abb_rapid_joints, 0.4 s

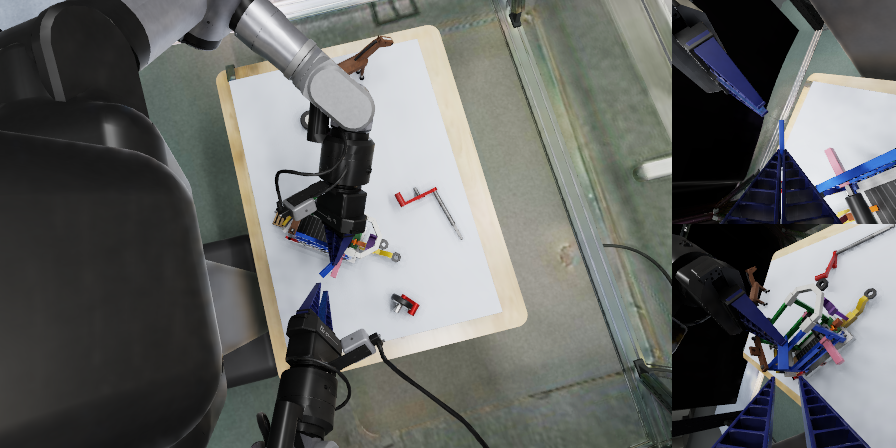R joints -13 -72 66 -134 -3 11 -5, 189 -37 228, 35 79 -51, 32 -61 -72, 25. L joints -36 51 -55 -95 -63 -57 54, 222 14 213, -35 -79 -50, -42 61 -67, 4. Camera 211 -50 995, 4 16 -99, 97 -24 0
T_ROB_R: MoveAbsJ [-13.3,-71.6,65.9,-134.2,-3.1,10.6,-4.8], vmax, fine, tool0;
T_ROB_R: g_MoveTo 25.4;
T_ROB_L: MoveAbsJ [-35.7,51.2,-54.5,-95.3,-63.4,-57.3,54.5], vmax, fine, tool0;
T_ROB_L: g_MoveTo 3.9;

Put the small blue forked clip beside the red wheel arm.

T_ROB_R: MoveAbsJ [-14.3,-66.2,66.7,-131.8,-3.0,13.3,-5.1], vmax, fine, tool0;
T_ROB_R: g_MoveTo 24.6;
T_ROB_L: g_MoveTo 0.0;
